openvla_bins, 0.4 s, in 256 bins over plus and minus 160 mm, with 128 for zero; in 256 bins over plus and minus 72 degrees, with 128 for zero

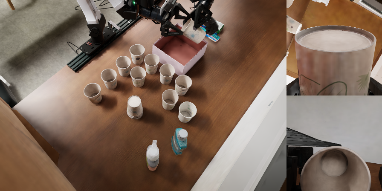R 164 -277 827, 89 42 -17, -45 78 -42, 92. L 191 -262 837, -45 80 -39, 40 -20 -89, 66. Camera 871, 0 -46 -89

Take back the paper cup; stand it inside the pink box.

128 128 128 128 128 128 247 128 128 128 128 128 128 162
